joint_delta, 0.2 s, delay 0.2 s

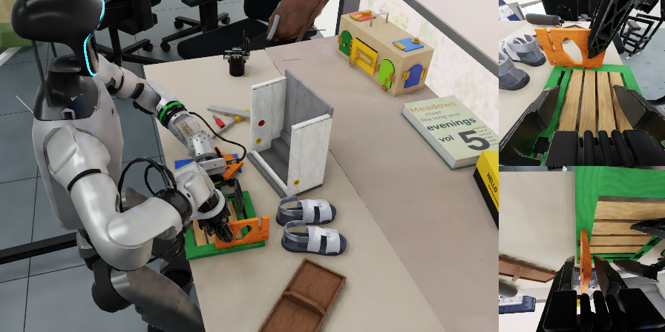R joints -48 -79 51 -29 -42 -36 62, 242 -159 51, 33 1 -94, -3 100 0, 28. L joints -44 33 -65 0 -41 11 -21, 243 -86 29, 12 -92 -38, -99 -14 0, 79. Camera 159 -756 767, 16 73 -67, 98 -21 0

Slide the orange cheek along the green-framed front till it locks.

R423437471481635464549501 L500500500500500500500501
